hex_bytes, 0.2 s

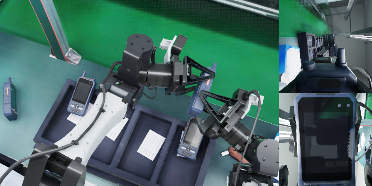R 139 676 286, -73 -16 66, -9 99 13, 90. L 157 672 343, 99 11 -2, 11 -99 -12, 54. Camera 949, 0 91 41, 100 0 0

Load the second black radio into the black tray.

8048077F98008008001B9801805800800800800A83
